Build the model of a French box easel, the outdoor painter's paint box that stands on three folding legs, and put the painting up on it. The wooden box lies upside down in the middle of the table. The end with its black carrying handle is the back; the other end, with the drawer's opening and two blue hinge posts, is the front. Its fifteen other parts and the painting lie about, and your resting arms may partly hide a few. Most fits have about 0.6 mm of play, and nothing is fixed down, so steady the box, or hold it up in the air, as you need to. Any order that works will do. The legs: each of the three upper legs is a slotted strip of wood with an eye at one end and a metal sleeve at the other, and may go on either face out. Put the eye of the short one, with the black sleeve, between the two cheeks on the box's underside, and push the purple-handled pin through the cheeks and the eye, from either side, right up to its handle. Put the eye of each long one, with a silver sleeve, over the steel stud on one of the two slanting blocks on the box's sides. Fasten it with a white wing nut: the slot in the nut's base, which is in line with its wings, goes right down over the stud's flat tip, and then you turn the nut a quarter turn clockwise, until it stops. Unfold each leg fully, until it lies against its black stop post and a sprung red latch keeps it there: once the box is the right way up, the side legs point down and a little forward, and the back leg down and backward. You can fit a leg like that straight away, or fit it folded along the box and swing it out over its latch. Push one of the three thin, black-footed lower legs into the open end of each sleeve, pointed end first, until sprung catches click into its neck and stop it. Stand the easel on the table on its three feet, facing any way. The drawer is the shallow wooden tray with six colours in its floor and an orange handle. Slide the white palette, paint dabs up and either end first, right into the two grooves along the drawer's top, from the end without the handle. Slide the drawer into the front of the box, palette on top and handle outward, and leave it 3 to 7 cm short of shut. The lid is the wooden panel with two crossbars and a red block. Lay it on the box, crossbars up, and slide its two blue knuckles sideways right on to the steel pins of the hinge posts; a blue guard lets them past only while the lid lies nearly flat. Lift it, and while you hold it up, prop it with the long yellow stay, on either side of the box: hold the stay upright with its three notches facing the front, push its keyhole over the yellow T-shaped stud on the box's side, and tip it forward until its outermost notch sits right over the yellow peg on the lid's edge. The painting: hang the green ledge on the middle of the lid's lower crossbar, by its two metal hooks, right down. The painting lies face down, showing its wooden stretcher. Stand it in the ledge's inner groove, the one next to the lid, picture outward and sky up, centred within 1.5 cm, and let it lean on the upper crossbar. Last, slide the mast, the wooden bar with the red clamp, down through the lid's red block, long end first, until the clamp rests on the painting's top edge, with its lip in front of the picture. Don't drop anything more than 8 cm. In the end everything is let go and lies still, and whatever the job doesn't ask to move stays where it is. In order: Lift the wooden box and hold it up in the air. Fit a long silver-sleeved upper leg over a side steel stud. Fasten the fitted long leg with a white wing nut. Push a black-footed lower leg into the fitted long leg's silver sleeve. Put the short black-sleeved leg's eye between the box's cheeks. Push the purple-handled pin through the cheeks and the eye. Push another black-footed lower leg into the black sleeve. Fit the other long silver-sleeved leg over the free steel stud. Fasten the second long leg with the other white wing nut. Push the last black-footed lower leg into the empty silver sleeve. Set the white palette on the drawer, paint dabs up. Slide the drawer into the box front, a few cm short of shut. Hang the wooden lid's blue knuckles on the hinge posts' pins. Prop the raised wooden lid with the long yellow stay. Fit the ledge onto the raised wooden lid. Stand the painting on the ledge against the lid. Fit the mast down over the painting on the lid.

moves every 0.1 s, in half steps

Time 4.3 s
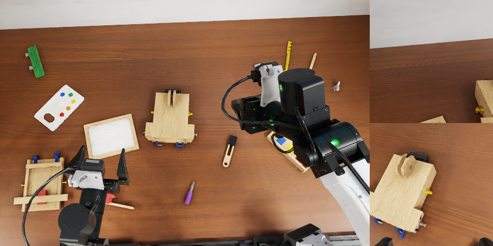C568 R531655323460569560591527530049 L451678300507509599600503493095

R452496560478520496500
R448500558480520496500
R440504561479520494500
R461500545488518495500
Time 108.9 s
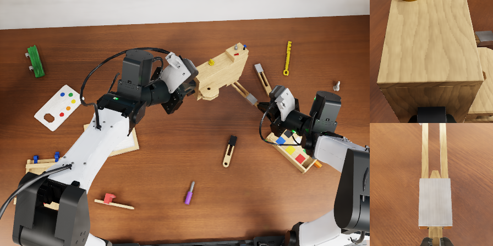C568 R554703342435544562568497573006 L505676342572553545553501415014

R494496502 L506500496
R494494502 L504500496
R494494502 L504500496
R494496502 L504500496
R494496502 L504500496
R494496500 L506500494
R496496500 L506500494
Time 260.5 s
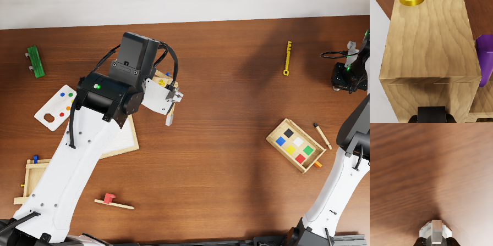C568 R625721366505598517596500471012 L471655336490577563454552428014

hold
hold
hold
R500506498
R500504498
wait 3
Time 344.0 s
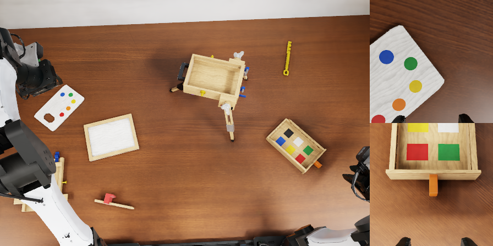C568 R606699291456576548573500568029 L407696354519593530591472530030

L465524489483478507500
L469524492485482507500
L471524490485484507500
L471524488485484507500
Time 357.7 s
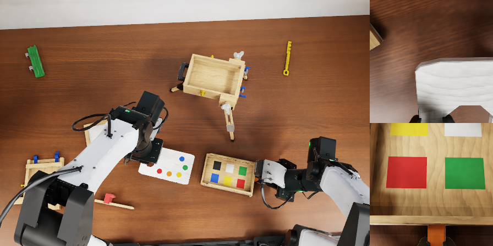C568 R552719289438577515522499598008 L474710303498600499597502474013

R491510483496500506493 L566490501504492498490
R491510485496500506493 L572492501504490498490
R493510483 L564496499502490498490
R493508483 L566504495498488500490
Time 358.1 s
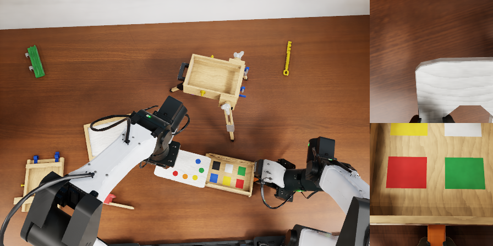C568 R551720289436576515522500598008 L484708301500600502596501473013

R495506482 L572504493498488500490
R495506482 L564504495498490500490
R495506482 L562504493498488500490
R497504486 L560504495498488500490
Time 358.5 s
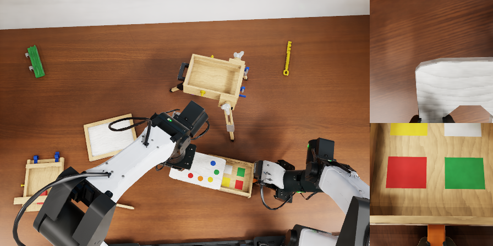C568 R551720289435575514522500598008 L495708300500600502596500473013

R499504490 L562504493498490500490
R499504492 L540504497496490502490
R502504494 L532506498496490502490
R502504494 L530506500496490502490
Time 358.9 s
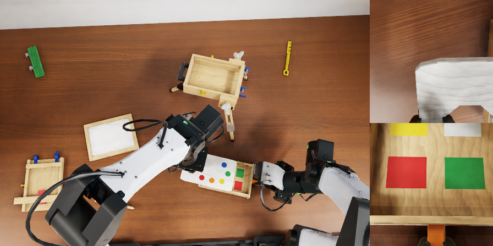C568 R550720288435574514522500598008 L502708298500600502597500474013

R502504496 L534506497498492502490
R504504496 L530506500498492502490
R504502498 L526506500498492502490
R504502498 L522506502498492502490
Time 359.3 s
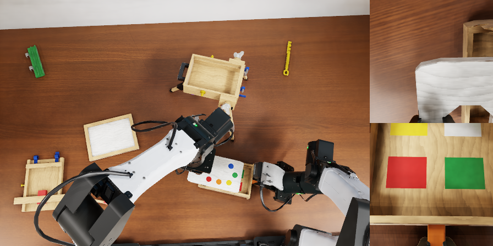C568 R550720288435574514522500598008 L506708297501600502597500475013

R504502498 L520506500498494502490
R504504498 L520506500498494502490
R504502498 L518506501496494502490
R502502498 L514506503496494502490
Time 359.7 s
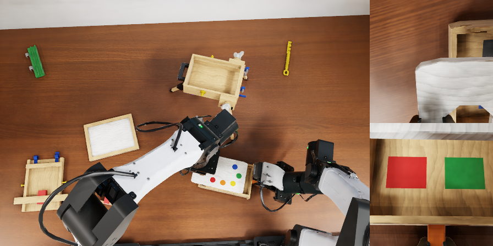C568 R550720288435574514522500598008 L509708297501600502597500475013

L508508503498494502490
L506508504498494502490
L506508502498494502490
L504508502496496502490
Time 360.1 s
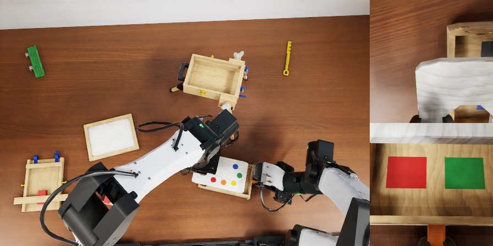C568 R550720288435574514522500598008 L509708297501600502597500476013

L504508502496496502490
L504506504
L504502502
hold
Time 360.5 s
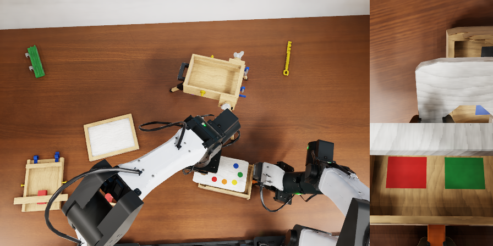C568 R550720288435574514522500598008 L510709297500600501597500477013

hold
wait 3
L470502506
L443506512498500502490
L440506509
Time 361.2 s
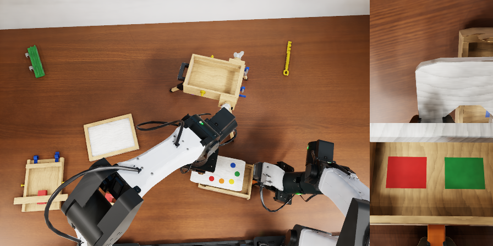C568 R550720288435574514522500598008 L506711298498600499598502479013

L427502512
L421496512500504500490
L435492511
L437494511
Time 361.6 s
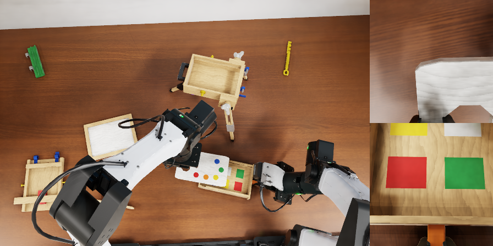C568 R550720288435574514522500598008 L496712300496600497598503480013

L438496507502506498490
L434496507
L454494505502506498490
L462494503502506500490
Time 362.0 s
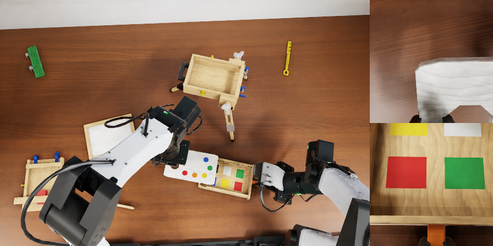C568 R550720288435574514522500598008 L489712302496600496598503480013

L462496501502506500490
L458496501
L462496501
L466494501
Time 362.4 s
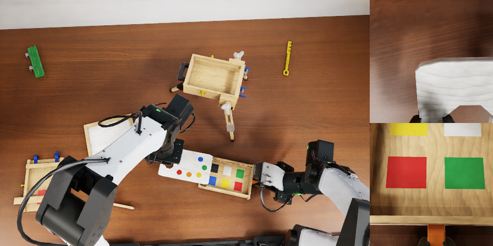C568 R550720288435574514522500598008 L485712302496600495598503479013

L468494500
L468496502
L470496502
L474496500
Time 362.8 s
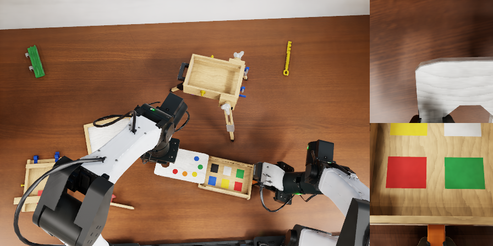C568 R550720288435574514522500598008 L482713303496600495598503479013

L478494498
L484494497
L484494497
L486494499
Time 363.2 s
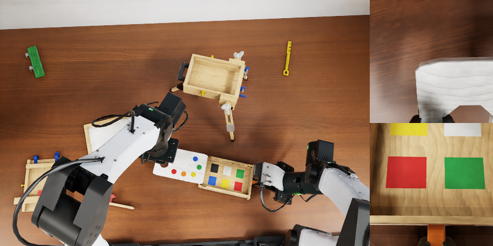C568 R550720288435574514522500598008 L481713303496600496598503478013

L486494497
L488494499
L492496499
L494500500
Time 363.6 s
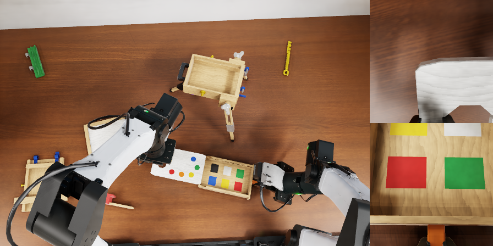C568 R550720288435574514522500598008 L480712303497600497597502478013

hold
hold
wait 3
L506508500
L512514497498500500490
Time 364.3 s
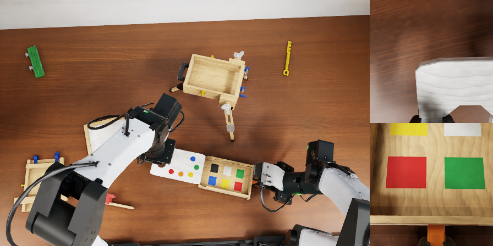C568 R550720288435574514522500598008 L480712303497600498597503477013

L514520495
L514526493
L511528491
L509528487494500504490
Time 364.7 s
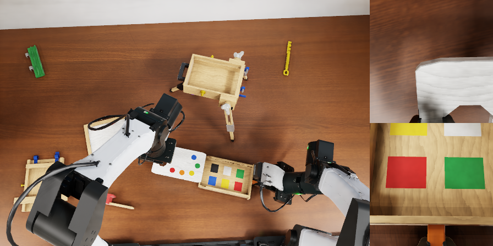C568 R550720288435574514522500598008 L481713304498600500597502478013

L509528487492500507490
L509528487492500507490
L509528489495498508490
L509526489494498506490
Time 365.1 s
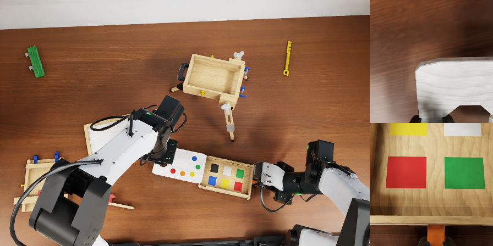C568 R550720288435574514522500598008 L481714304496600500597504477013

L511524487494498506490
L513522485492498505490
L515520485492500505490
L517520485492500505490
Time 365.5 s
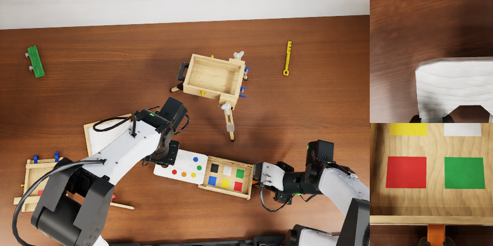C568 R550720288435574514522500598008 L482715303495600500597504477013

L519518487492500503490
L519516487494498502490
L519514489494498502490
L519514489494498502490
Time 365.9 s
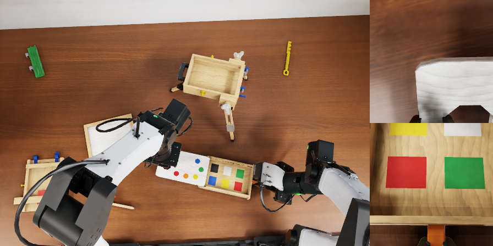C568 R550720288435574514522500598008 L484716302495600499597505477013

L523514490494498502490
L525514490494498502490
L523514492494500502490
L527510492
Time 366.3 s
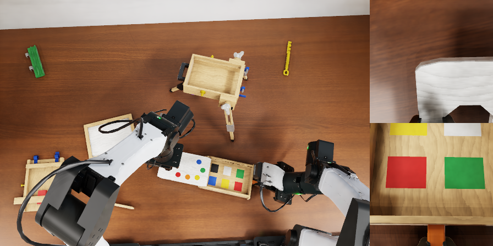C568 R550720288435574514522500598008 L485716302494600499598506479013

L531510492
L529510492
L525510492494502498490
L520510494494502498490
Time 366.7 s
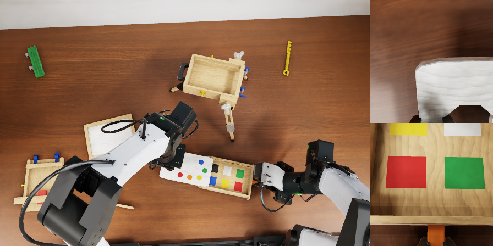C568 R550720288435574514522500598008 L486716301494600500598506479013

L520510494494502500490
L519510493494502500490
L519510493494502498490
L514510495494500498490
L510510493
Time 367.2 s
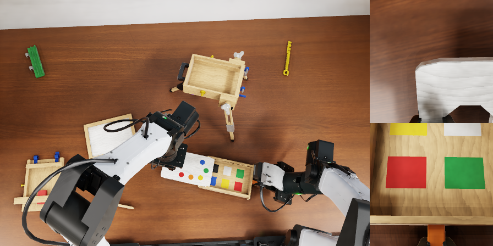C568 R550720288435574514522500598008 L487716302493600499597506478013

L510510493
L509508491
L504504494
L502504494
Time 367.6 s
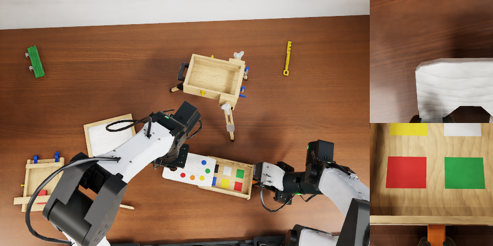C568 R550720288435574514522500598008 L488717301494600498597506478013

L502504496
L500504496
L500502496
L500502496
L500502496
L500502496
L500502496
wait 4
L498500498
L496500502500498500490
L496500502500498500514
L496500502500498500509
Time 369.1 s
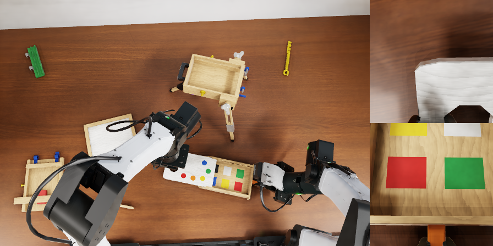C568 R550720288435574514522500598008 L489718300495600496598504478019

L496498502500498502507
L493490513506498504500
L491488515508498503500
L493488515508498503500
L493472513506500504500
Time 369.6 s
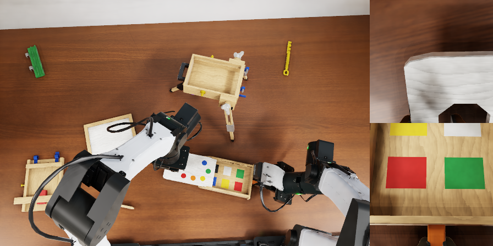C568 R550720288435574514522500598008 L489719299495600494598504478022

L491456511506500504500
L483458517510500495500
L476464528517500487500
L462478525515500489500
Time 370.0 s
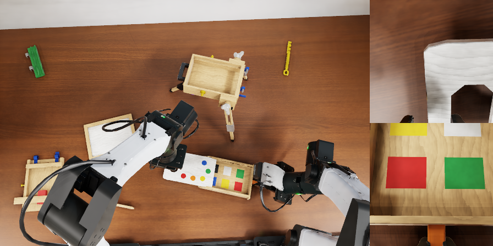C568 R550720288435574514522500598008 L486715300496600497598503479022

L449496516508502493500
L463512509
L478518506
L490522505
